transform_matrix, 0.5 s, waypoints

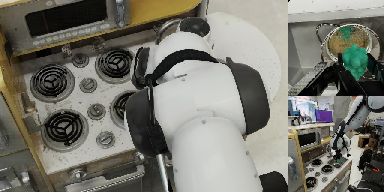R 667 -148 107, 8 -4 -100, 0 100 -4, 41. Camera 1 151 1290, 50 -13 -86, -26 -97 0
matrix: -0.997 -0.002 0.081 0.667 -0.005 0.999 -0.037 -0.148 -0.081 -0.037 -0.996 0.107; gripper: 0.041

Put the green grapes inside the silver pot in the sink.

matrix: -0.995 0.001 0.099 0.676 0.000 1.000 -0.016 -0.149 -0.099 -0.016 -0.995 0.055; gripper: 0.001
